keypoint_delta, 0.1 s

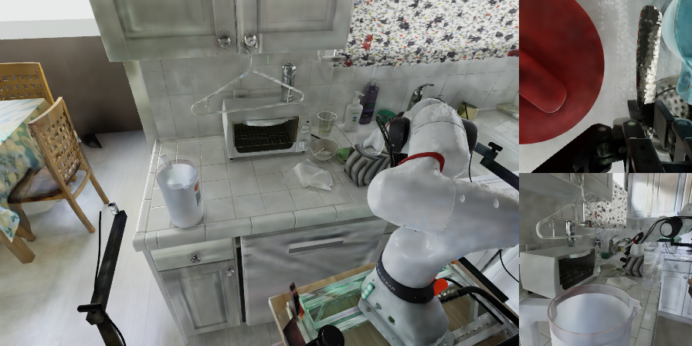R 673 854 1054, -7 98 17, 5 -17 99, 13. Camera 925, 0 63 78, 100 0 0

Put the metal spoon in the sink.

R503506501496498514494502487
